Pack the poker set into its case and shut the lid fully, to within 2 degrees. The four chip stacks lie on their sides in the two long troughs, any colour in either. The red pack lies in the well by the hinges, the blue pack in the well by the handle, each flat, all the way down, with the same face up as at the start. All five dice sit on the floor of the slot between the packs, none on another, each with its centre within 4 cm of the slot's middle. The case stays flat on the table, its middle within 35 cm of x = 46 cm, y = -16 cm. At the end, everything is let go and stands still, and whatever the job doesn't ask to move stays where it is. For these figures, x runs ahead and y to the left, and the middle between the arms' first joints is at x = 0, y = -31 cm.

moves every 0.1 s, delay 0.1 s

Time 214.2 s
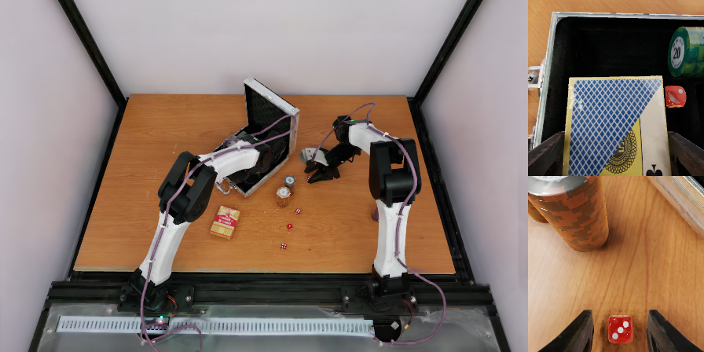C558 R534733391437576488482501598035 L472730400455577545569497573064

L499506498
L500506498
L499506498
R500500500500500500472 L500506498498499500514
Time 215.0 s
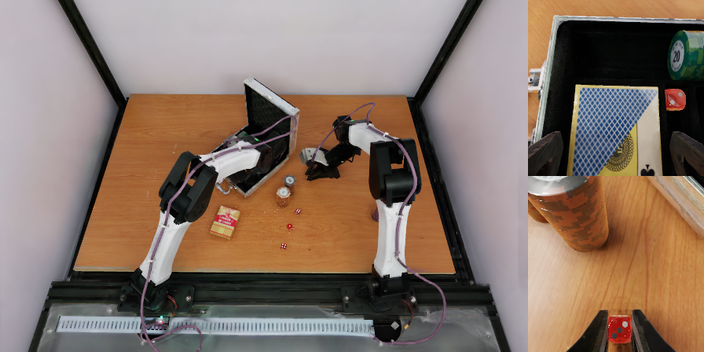C558 R534733391437576488482501598014 L472730401454576546568497573072

R500500500500500500493 L501507496497500499500
L501507496497500499500
L500492495497500499500
L499477493496501499500
L499476493496501499500
R500485500500502499490 L495462481496508497500
R500469500501503499490 L489450468495514495500
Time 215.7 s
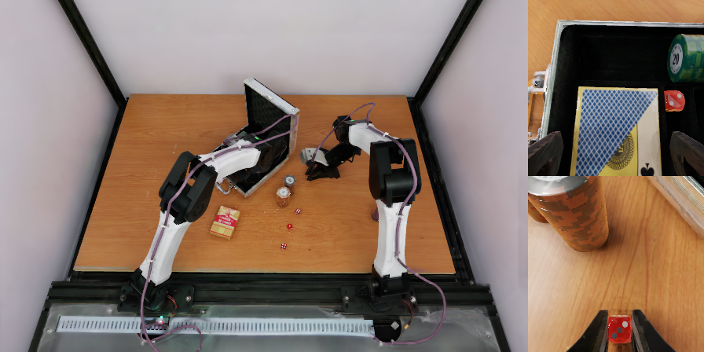C558 R534733391437576488482501598014 L472728400453576545568498573072

R499455500502508499490 L485447457495518493500
R498444500504512499490 L490448458497520491500
R497436499505515498490 L494462461497520492500
R489440497505516498490 L495478460495521494500
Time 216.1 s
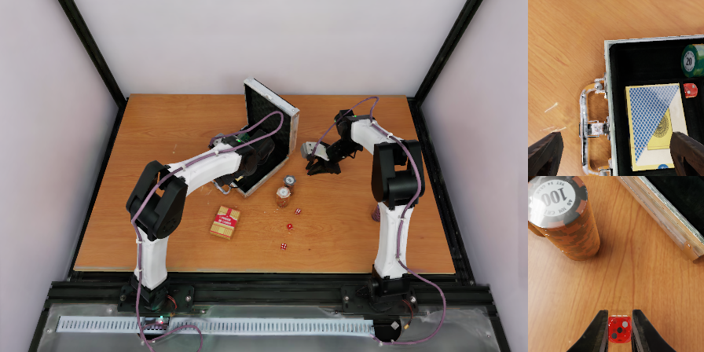C558 R534724393436576494489498599014 L465714389462579548576497565072

R482452494503517497490 L495486458494521495500
R476463494502517496490 L496486457494521495500
R469476498502518495490 L498483457496521493500
R465482502504520495490 L499483457496522493500
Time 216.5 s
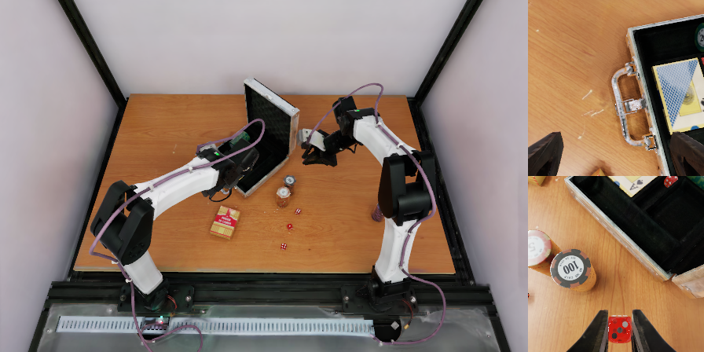C558 R528708391436576505501495600014 L459710377471582550584497554072

R464488505505520496490 L498487457496521494500
R462494508507521496490 L498490459495520495500
R462496513509522497490 L498493460495519495500
R463497516510523497490 L497496461494518496500
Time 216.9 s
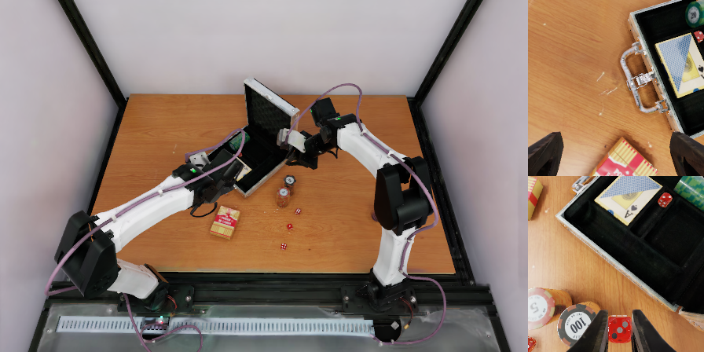C558 R514708390440579513513494599014 L456704366483583553590492542072

R463496521511523497490 L497498462493518497500
R463495526512523498490 L497499464493517498500
R465498530512523498490 L498500466493516499500
R465502537511524498490 L498502468493515499500
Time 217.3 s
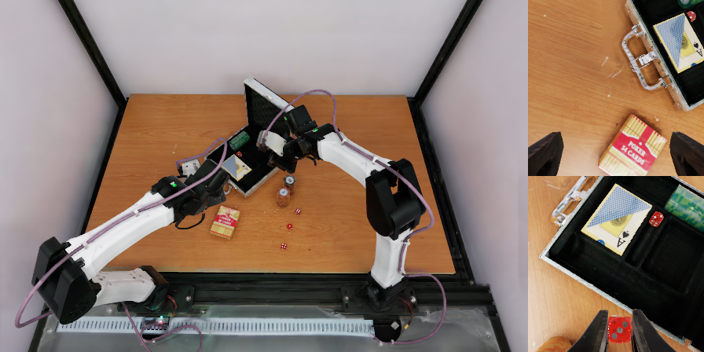C558 R501709390445580525527489596014 L453702358492584554594488532072

R465502543511524498490 L499502471494514499500
R467499545512523499490 L499503473494513499500
R469500546513523499490 L500504476494512500500
R473501543513522500490 L501504478495511500500
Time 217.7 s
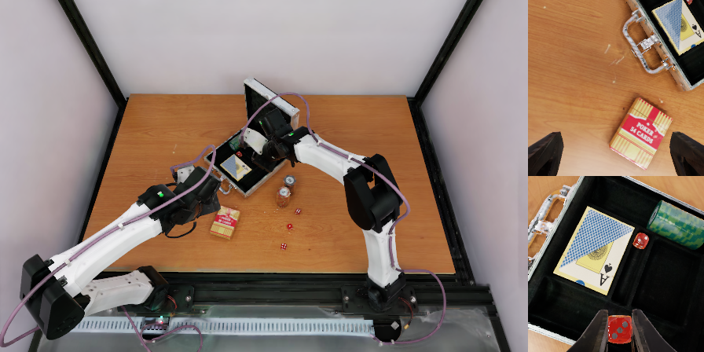C558 R489714398453581536541484590014 L452701352497585553596487525072

R477502541512521500490 L502504481495510500500
R483500534511518500490 L502504483495509500500
R489499529510516500490 L503504485495508500500
R494498523510514501490 L503504487495507500500
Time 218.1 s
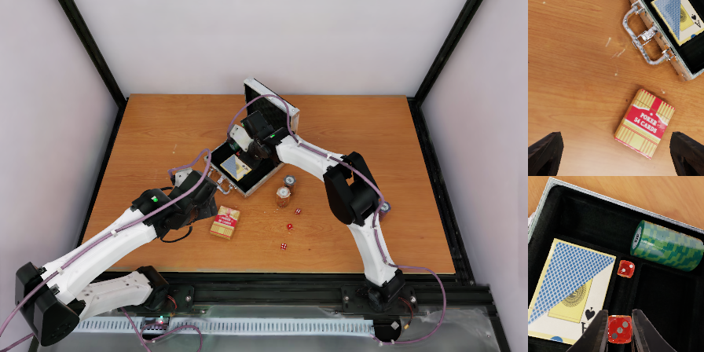C558 R482719405461580545553479583014 L451700349499585553597488522072

R495498520510513501490 L504505487496507500500
R495498517510511501490 L504504488496507499500
R495498516510510501490 L504504489496507499500
R494497516510509501490 L504503489496507499500
